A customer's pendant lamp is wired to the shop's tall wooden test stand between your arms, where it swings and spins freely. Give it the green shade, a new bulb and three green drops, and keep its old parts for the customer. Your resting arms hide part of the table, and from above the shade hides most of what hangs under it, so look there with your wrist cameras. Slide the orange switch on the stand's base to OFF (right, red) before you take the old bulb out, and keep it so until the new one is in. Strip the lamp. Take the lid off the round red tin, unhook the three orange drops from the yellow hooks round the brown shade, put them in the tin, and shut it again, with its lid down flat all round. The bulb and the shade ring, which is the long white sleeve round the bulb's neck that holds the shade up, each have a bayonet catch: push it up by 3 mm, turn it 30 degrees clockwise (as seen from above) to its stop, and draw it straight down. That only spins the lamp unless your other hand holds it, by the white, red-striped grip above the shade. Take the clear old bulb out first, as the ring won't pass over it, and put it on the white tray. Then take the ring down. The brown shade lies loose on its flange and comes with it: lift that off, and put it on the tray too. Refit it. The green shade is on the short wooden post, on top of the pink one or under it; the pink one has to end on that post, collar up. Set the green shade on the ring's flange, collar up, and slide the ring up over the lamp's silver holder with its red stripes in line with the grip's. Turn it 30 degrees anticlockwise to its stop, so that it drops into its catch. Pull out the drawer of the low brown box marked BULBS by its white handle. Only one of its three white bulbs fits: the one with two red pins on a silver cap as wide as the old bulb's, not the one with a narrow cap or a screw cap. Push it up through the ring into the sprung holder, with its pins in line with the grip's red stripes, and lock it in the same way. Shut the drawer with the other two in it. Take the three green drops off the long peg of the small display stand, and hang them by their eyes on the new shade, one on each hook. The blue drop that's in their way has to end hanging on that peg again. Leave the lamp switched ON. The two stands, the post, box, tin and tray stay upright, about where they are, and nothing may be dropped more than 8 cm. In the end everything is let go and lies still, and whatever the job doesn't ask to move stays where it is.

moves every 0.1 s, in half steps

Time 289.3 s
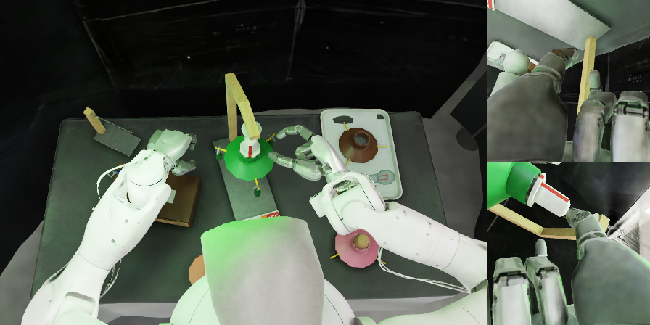C566 R521706348409531529464480409045e628694269 L465746360525595517491485598027e408721259

L325588507474478449500e444462440
L335548505488476458500e456462451
L385518502497482475500e472472469
L452504500500492492500e489488489
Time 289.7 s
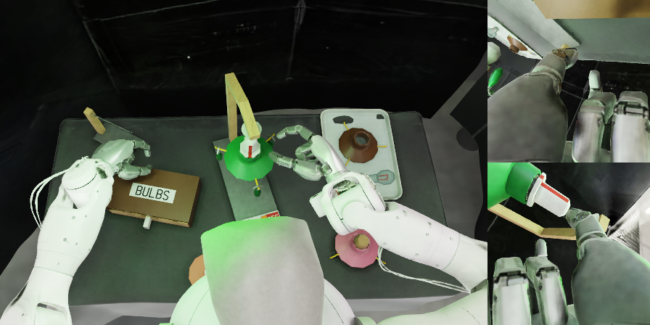C566 R521706348409531529464480409045e628694269 L437755361547587514475497597027e400715250

L492500500
hold
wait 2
L497506500499500493500e501502499
L492520500497496475500e506508497
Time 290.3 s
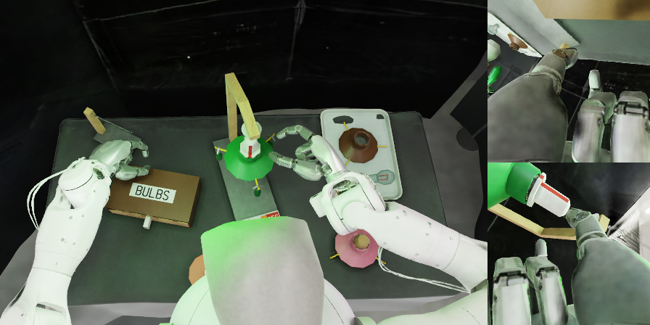C566 R521706348409531529464480409045e628694269 L436756361552584514474500597027e400715249

L480530497495490453500e508516494
L463536497497482441500e513520493
L441534500504474436500e514524491
L419532496509468439500e517524491
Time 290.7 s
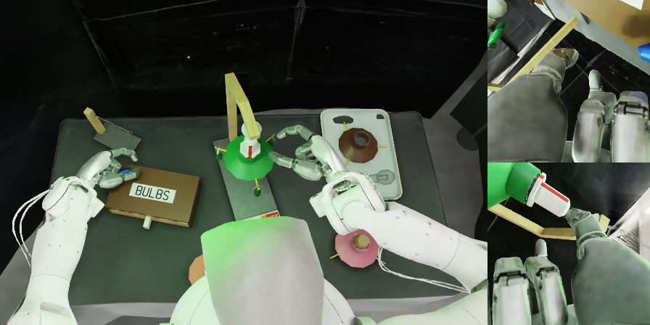C566 R521706348409531529464480409045e628694269 L425763361580554526462513592027e402719248

L408528491512466448500e515522490
L416522488512470462500e513516493
L446514489508480480500e507510496
L480506494503492494500e503504497
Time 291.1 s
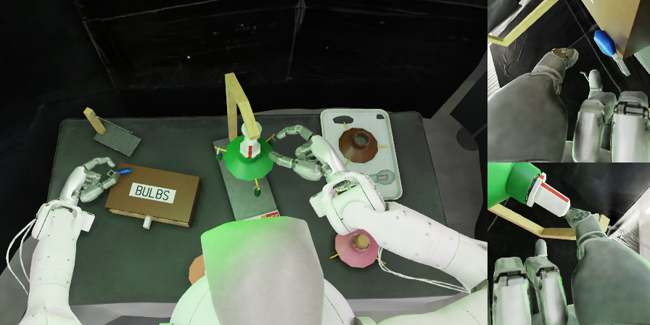C566 R521706348409531529464480409045e628694269 L411767359584532544449517585027e405722246

L496502499
hold
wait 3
L507514504e510508507
L523542511500496500500e524522518
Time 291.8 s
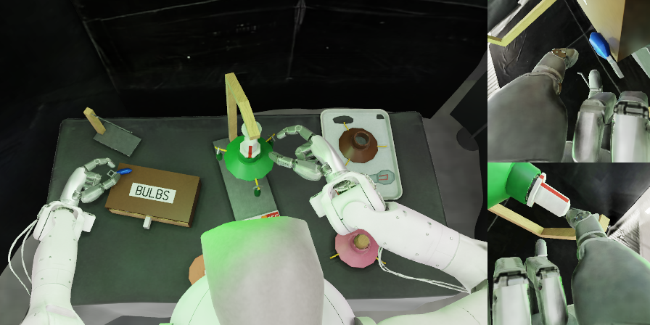C566 R521706348409531529464480409045e628694269 L412770359583532545448517584027e406724247

L530548513e527524518
L518524507e514512508
L506504503
L500498500
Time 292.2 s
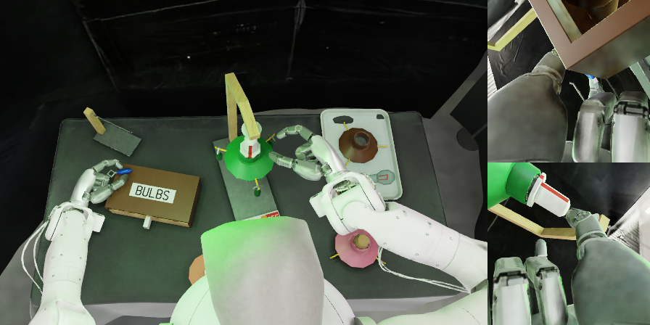C566 R521706348409531529464480409045e628694269 L415774360583532546448517583027e409726249

hold
hold
hold
hold
L499500501500498500478
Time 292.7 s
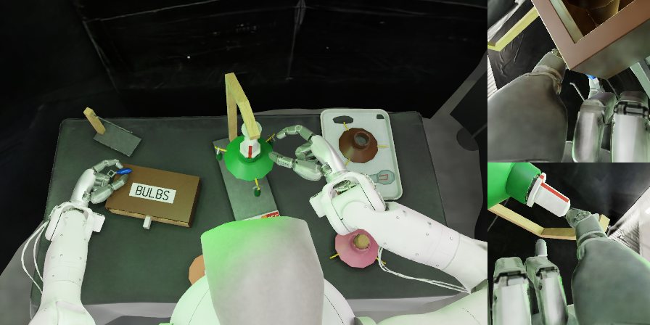C566 R521706348409531529464480409045e628694269 L415774360583532546447517583021e409726249

L500500500500498500478
L501500499500500500495
L500500500500500500495
L500500500500500500495
L500486500
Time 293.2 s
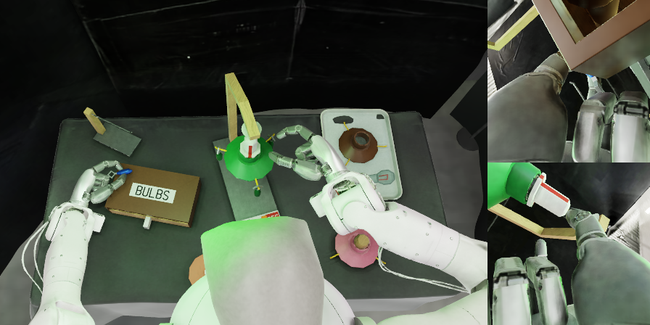C566 R521706348409531529464480409045e628694269 L415774360583532546447517583015e408726249

L500472500
L497462500
L499456499
L499474499
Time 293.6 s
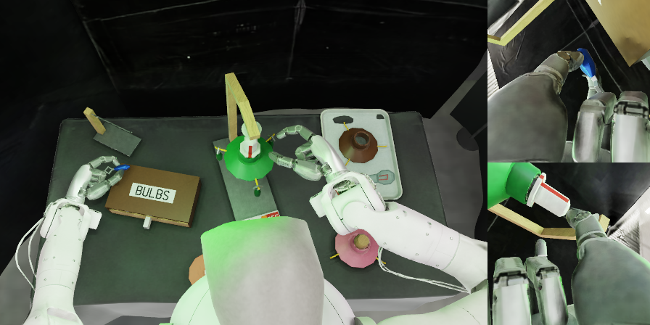C566 R521706348409531529464480409045e628694269 L415766360583532546447517583015e405724246

L499494499
hold
hold
L513500510497506509490e497494509
L541502527492520531490e489480531
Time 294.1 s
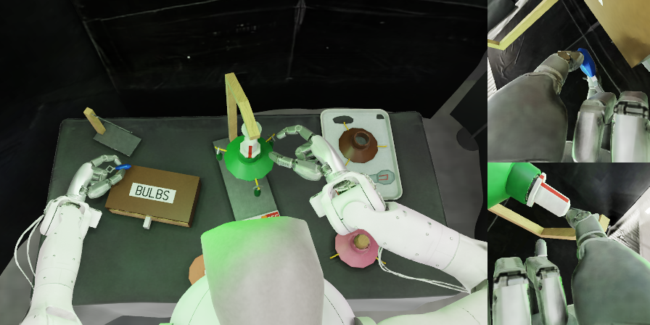C566 R521706348409531529464480409045e628694269 L418766362582539541450515585015e404722247

L554500539488530555490e481462551
L536498541488530569490e478448557
L506496534492524568490e479448547
L490492521497514545490e486464528
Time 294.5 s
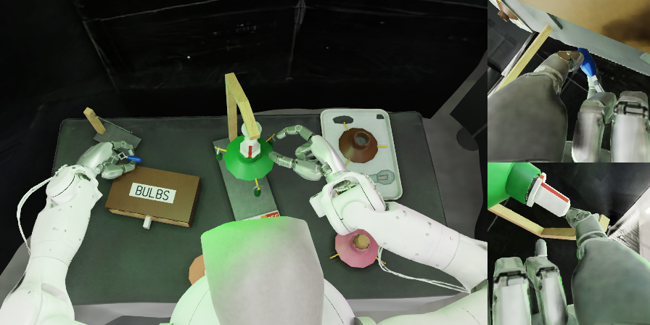C566 R521706348409531529464480409045e628694269 L423767369562575523463502593015e401713257

L493494510500504517490e494486509
hold
hold
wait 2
L504502501501502504490e500498503
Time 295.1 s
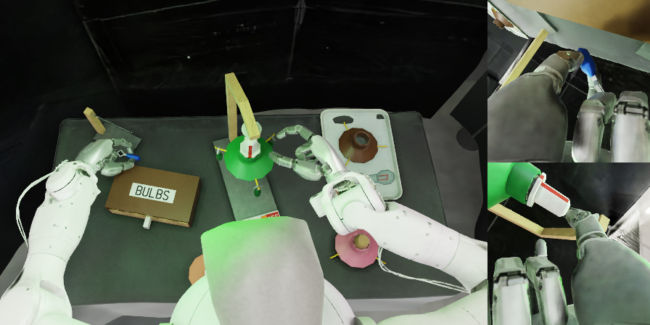C566 R521706348409531529464480409045e628694269 L423767370558578522464500593015e400711259

L514508506502508516490e502494513
L521514513502516530490e504490524
L526514520505524541490e506484534
L526512525509528551490e507478541
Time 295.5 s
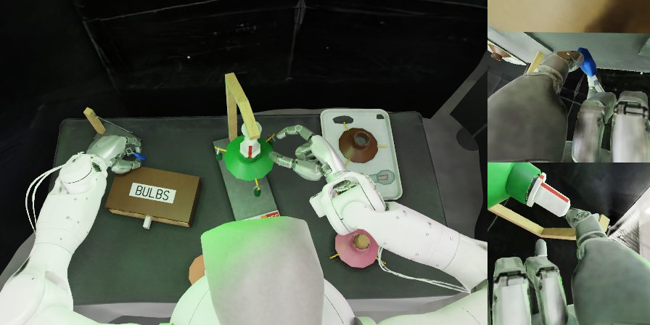C566 R521706348409531529464480409045e628694269 L428770372539591517479491597015e401709264

L520506531512530559490e507472544
L513498532513532561490e507468544
L504488535515532559490e507464541
L496480535516530555490e507464535
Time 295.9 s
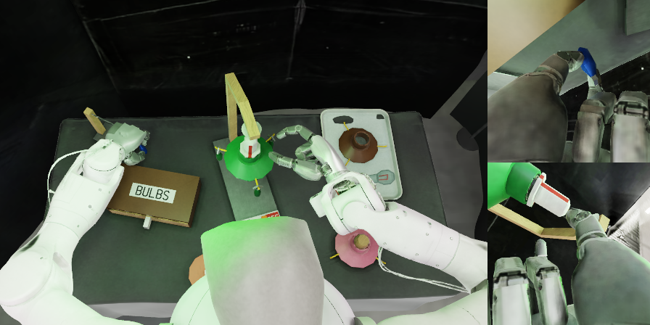C566 R521706348409531529464480409045e628694269 L429770379500598522510479597014e402702272

L492476534516526547490e506468528
L493478527514520537490e504474521
L496486516509512523490e503484511
L497494506501504507490e501494504
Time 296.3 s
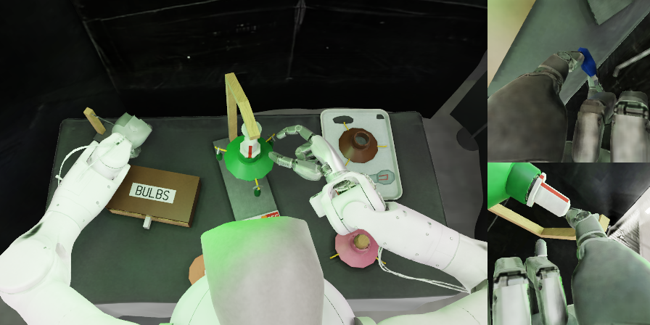C566 R521706348409531529464480409045e628694269 L428767383481593530527475593014e403697276

hold
hold
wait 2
L499498501501500501490e500500500
L493498501501498504490e499498499
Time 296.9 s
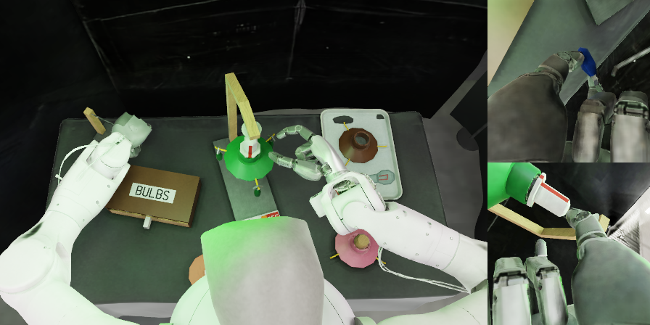C566 R521706348409531529464480409045e628694269 L427767383480593530527475593014e403697276

L490498501e499498499
L494498500e499498499
hold
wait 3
L487506507e503502503
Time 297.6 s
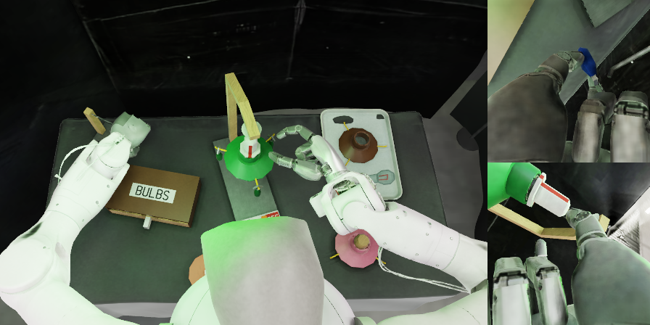C566 R521706348409531529464480409045e628694269 L426767384479593531527475593014e403697276

L466514517e511506511
L468516516e511508511
L486508509e506504506
hold
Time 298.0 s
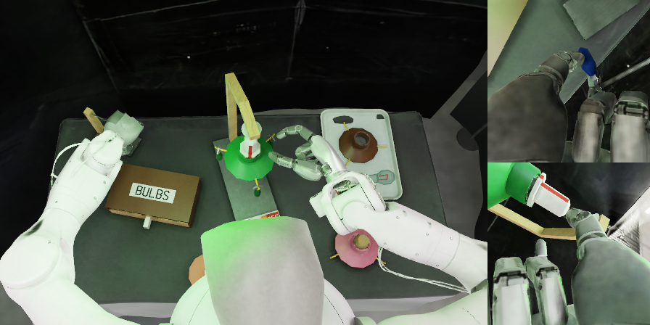C566 R521706348409531529464480409045e628694269 L421769386479593531527475593014e405698278

hold
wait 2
L500500500500500500519
L500500500500500500519
L500500500500500500513
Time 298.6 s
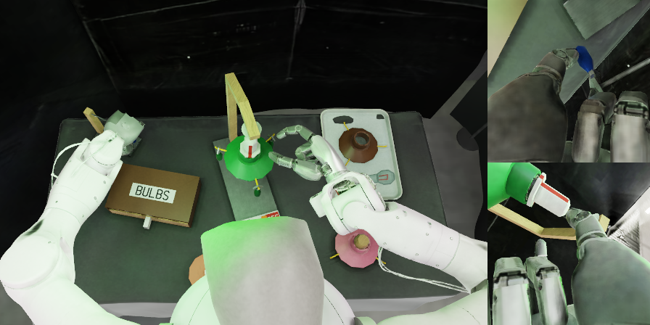C566 R521706348409531529464480409045e628694269 L421769386479593531527475593027e405698278

hold
hold
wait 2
L500482500
L500464500
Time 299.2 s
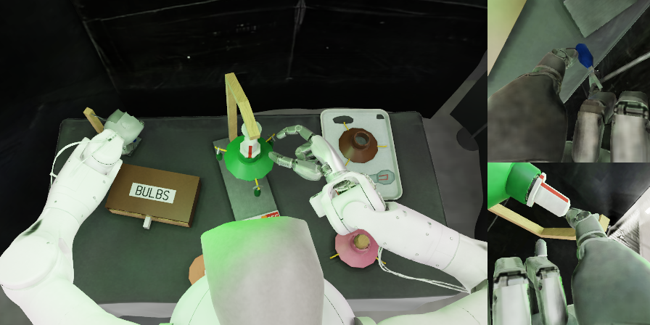C566 R521706348409531529464480409045e628694269 L421766386479593531527475593027e404697278

L497450500
L497444500
L497436500
L499432501e484460493
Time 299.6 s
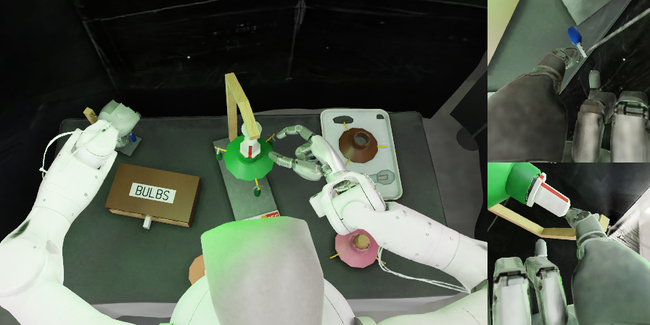C566 R521706348409531529464480409045e628694269 L421754386479593530527476593027e401693276

L497460500e491472497
L496486501
hold
hold
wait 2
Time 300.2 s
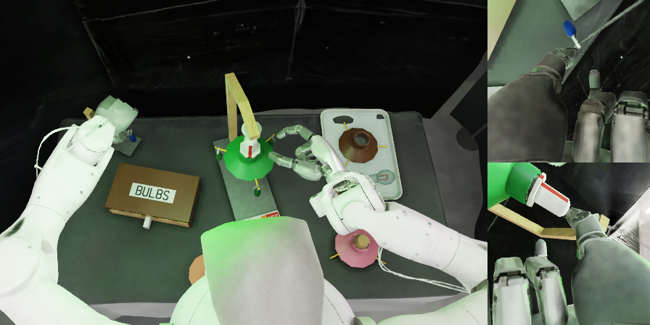C566 R521706348409531529464480409045e628694269 L421751386479593531527475593027e400689276

R501502501500500500460
R501504501500500500460
R500502500500500500482
hold
